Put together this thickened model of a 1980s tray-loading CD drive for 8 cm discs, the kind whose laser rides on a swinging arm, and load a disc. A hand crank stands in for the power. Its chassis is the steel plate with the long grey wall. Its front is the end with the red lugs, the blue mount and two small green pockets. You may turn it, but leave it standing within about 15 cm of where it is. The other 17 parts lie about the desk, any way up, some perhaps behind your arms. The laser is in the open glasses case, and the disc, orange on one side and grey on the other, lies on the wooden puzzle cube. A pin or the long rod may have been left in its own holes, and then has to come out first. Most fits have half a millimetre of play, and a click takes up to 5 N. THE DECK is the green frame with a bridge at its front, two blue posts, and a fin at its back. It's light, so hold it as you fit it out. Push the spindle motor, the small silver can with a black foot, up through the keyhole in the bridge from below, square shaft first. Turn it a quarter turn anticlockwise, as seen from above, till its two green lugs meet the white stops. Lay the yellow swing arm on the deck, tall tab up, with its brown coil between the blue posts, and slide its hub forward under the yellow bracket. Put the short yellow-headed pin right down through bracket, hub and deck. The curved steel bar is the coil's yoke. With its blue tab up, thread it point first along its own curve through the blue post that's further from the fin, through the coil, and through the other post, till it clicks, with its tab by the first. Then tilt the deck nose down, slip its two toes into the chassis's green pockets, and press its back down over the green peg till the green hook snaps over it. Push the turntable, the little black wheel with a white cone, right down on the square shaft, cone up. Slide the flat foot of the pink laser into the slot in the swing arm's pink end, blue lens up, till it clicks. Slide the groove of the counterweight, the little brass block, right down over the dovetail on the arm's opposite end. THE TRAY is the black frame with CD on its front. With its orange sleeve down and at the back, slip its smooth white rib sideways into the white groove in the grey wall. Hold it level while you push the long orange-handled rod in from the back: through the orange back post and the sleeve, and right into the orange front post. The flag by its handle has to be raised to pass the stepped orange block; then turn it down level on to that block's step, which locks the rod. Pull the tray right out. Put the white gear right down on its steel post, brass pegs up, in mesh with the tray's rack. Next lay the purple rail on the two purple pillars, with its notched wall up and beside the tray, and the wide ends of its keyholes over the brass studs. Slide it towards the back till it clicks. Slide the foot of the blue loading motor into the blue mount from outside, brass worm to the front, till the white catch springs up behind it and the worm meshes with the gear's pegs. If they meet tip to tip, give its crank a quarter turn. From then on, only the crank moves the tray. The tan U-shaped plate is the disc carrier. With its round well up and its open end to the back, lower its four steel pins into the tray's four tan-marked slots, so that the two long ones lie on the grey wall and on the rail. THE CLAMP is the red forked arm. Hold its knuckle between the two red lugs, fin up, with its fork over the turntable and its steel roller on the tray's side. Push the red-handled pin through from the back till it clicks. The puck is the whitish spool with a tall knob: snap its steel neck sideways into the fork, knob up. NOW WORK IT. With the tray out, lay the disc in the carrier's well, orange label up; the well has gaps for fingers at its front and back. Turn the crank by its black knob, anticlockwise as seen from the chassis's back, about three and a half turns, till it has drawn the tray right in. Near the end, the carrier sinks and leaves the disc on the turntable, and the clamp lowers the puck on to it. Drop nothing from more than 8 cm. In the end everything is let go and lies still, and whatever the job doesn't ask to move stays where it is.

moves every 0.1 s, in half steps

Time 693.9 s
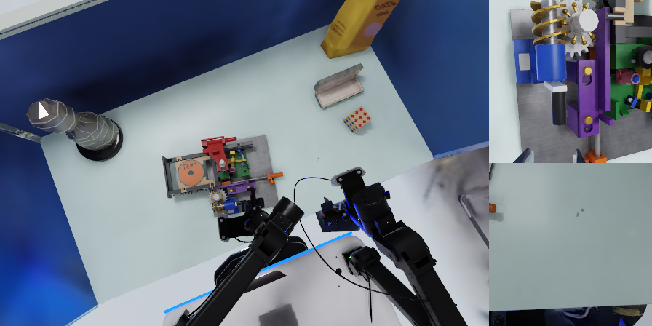C581 R564696261485588544594499534086 L502709251471590532488463592027

R492504499 L508502501498492499500
R496502500 L505502498
L500500496
L498498495
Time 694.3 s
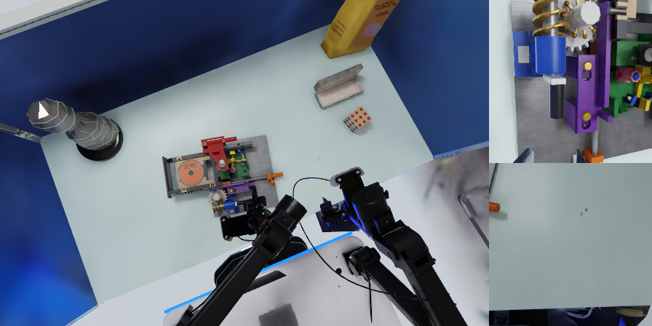C581 R564696261484589544594500535086 L503709252471590531485464592027

L498498495
L498500495
L496500494
L498500495
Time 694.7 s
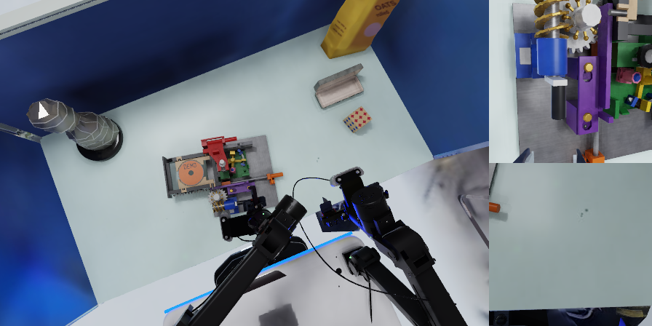C581 R564696261484588544594500535086 L503709251470591530485464592027

hold
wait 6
L496508505
L493518508
L490532515
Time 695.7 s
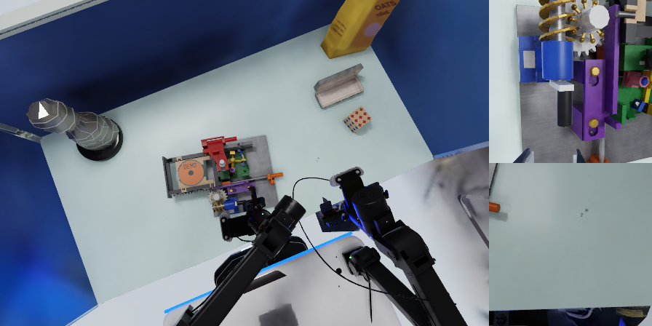C581 R564696261484588544594500535086 L502712251470591529485465592027

L488536519
L492524516
L494518515
L496518511503500499500
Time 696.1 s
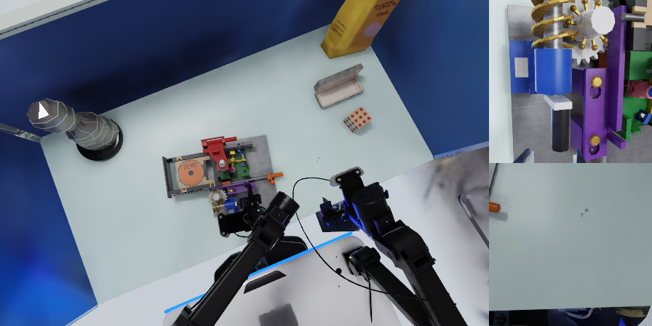C581 R564696261484588544594500535086 L501717253470591529484465592027

L494516510
L494514510
L494512510
L496512511
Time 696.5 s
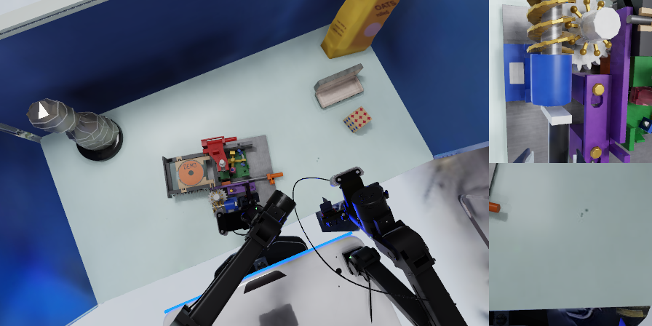C581 R564696261484588544594500535086 L499721254470591529483464592027

L497508507
L497510507
L495514509
L495512509
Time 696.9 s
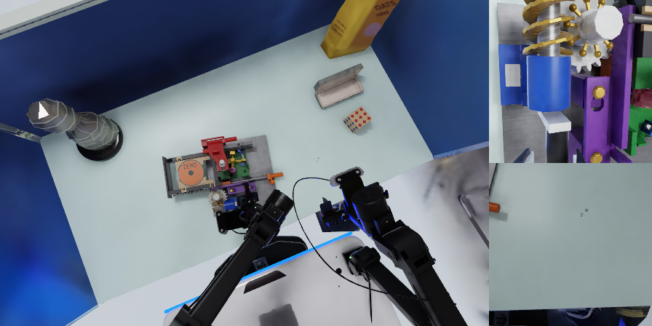C581 R564696261484588544594500535086 L499723255470591530483464592027

L498508506
L498504506
L500502504500502500474
L499502504500502500474
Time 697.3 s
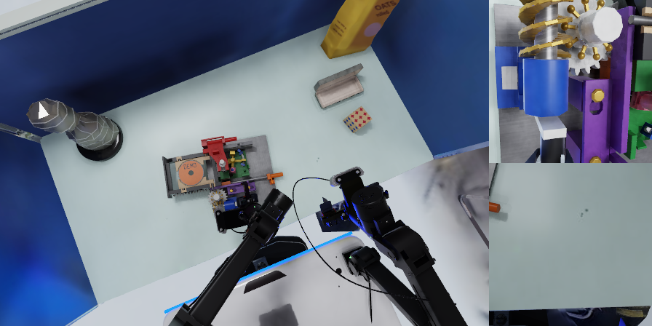C581 R564696261484588544594500535086 L498723255470591530483464592014

L499502504500502500487
L499502504500500500489
L501502503500500500489
L501502503500500500489
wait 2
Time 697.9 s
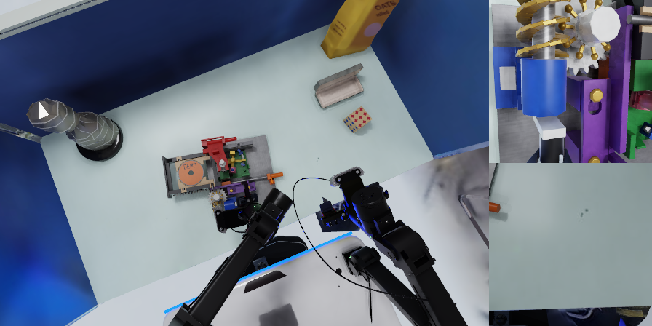C581 R564696261484588544594500535086 L498723255470590530484464592013

hold
hold
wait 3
L502504488
L505506476497502501490
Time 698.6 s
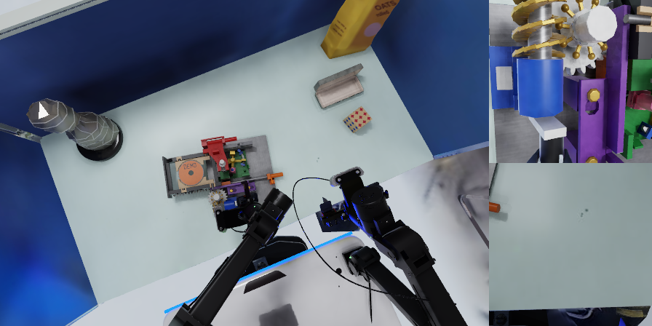C581 R564696261484588544594500535086 L498723256469590532484463591013

L509512467494502500490
L510516463490502498490
L509524467491500496490
L507522477
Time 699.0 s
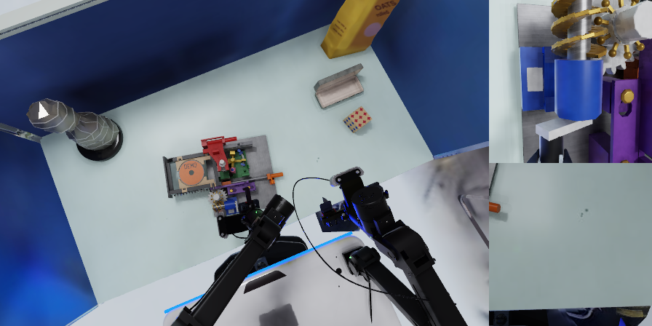C581 R564696261484588544594500535086 L499726251469591528485466593013

L505522483497500497490
L506518485
L505522487
L506524490494500498490
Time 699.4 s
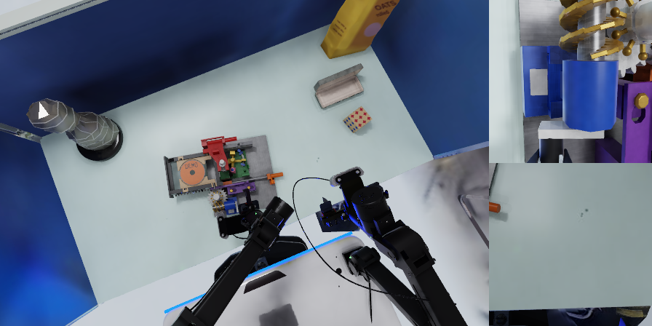C581 R564696261484588544594500535086 L499730251469590530485464592013

L504524495494500498490
L503528499494500498490
L501524503495500496490
L500520504495500496490
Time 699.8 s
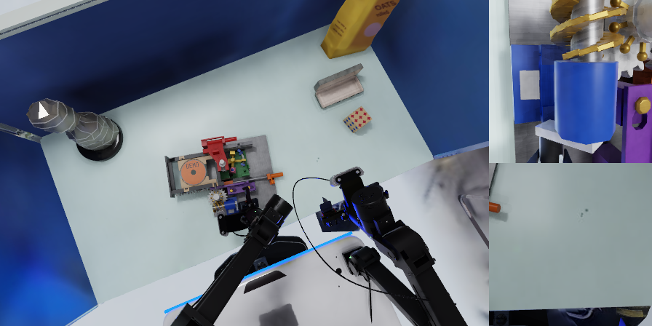C581 R564696261484588544594500535086 L499732252469590531485464592013

L501518503494498498490
L500516504
L500512504497500497490
L501510509
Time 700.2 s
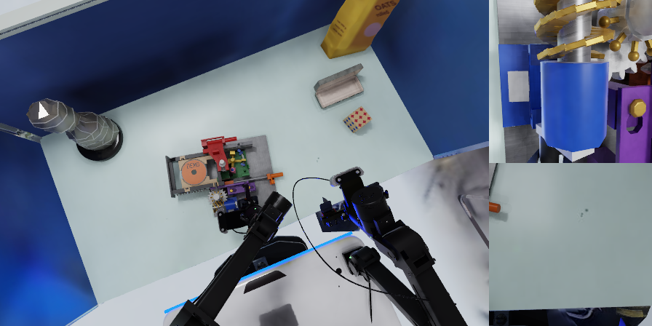C581 R564696261484588544594500535086 L499733254469590530485464592013

L500510511
L501510509
L501510503
L503510499
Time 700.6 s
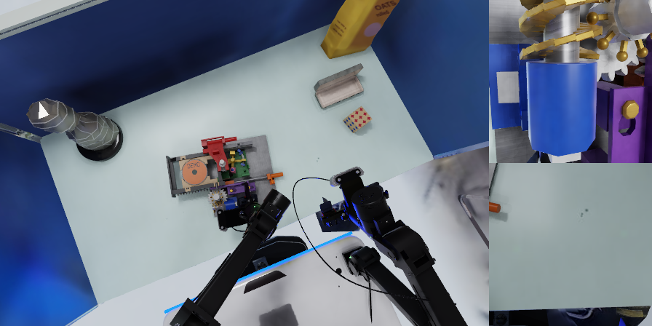C581 R564696261484588544594500535086 L499733255469590530485464592013

L503510499
L503508499
L503508499
L503508499
L503510499
L500504511501498498490
L498500521503498499490
L495492528
